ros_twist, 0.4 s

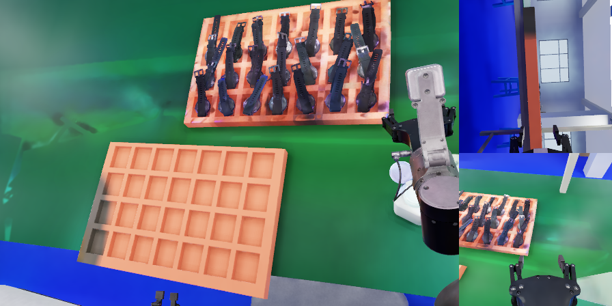R 470 -235 179, 82 10 -57, 13 -99 2, 71. L 101 272 22, 99 11 -2, 3 -2 100, 60. Camera 147 -204 863, 31 39 -87, 14 -92 -36

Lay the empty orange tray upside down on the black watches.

right_twist: {linear: {x: 0.000, y: 0.000, z: 0.000}, angular: {x: 0.00, y: 0.00, z: 0.00}}
right_gripper: {position: 0.071}
left_twist: {linear: {x: 0.003, y: -0.002, z: -0.007}, angular: {x: -0.05, y: -0.04, z: 0.00}}
left_gripper: {position: 0.060}
